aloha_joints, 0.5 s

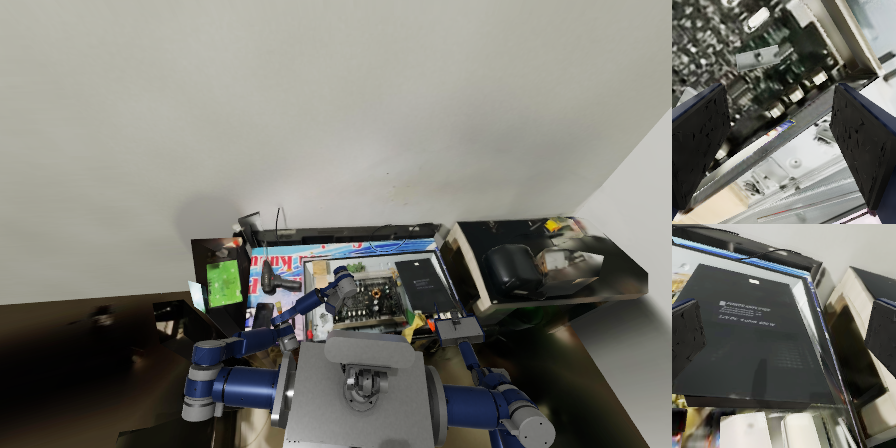R joints -138 69 120 -146 34 33 -14, 391 -390 153, 94 2 -35, 12 -96 27, 86. L joints -118 -113 145 -85 -12 119 52, 372 58 88, 0 -1 -100, -90 44 0, 54. Camera -90 54 1206, 64 4 -77, 7 -100 1
[-2.053, -1.980, 2.539, -1.489, -0.218, 2.070, 0.903, 0.62, -2.409, 1.199, 2.091, -2.545, 0.594, 0.580, -0.243, 1.00]

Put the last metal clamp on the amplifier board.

[-2.027, -1.828, 2.566, -1.717, -0.304, 2.159, 1.185, 0.63, -2.409, 1.199, 2.091, -2.545, 0.594, 0.580, -0.243, 1.00]
